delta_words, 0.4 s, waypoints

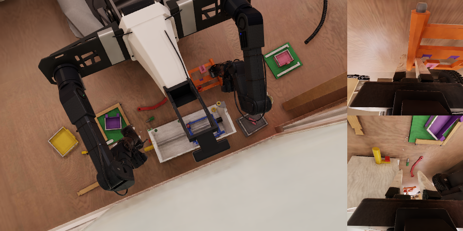R -161 1356 122, 13 92 37, -56 -24 79, 35. L 206 1425 432, -17 95 27, -91 -5 -40, 18. Camera 1494, 0 99 15, 100 0 0

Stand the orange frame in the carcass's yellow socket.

R left 11 up 16 away 12 tipaway 1 ccw 10 tipright 1 open 1 L left 52 up 39 tipaway 4 ccw 4 tipleft 8 close 15
